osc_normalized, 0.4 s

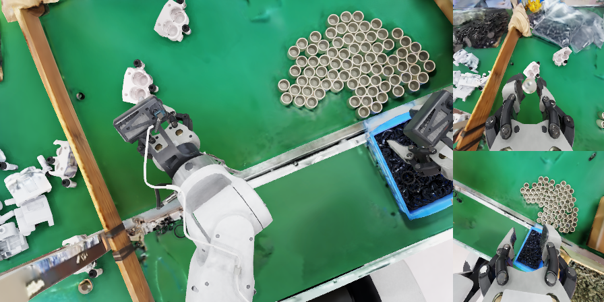R 453 -137 220, 55 33 -77, 52 -85 1, 52. L 624 247 190, 83 31 -46, 30 -95 -9, 25. Camera 488 143 820, 5 0 -100, -33 -94 -1

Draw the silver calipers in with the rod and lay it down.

[0.000, 0.000, 0.000, 0.000, 0.000, 0.000, 0.14, -0.238, -0.118, -0.003, 0.075, 0.052, -0.082, 1.00]
